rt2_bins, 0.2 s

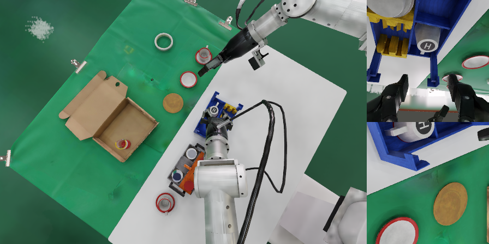R 504 -236 162, 38 49 -78, 19 79 59, 106. L 375 -126 135, 22 -60 -77, 94 35 0, 54. Camera 402 84 886, 8 -13 -99, -83 -55 0

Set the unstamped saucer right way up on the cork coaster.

0 132 129 116 100 125 137 25 128 128 128 128 128 128 135
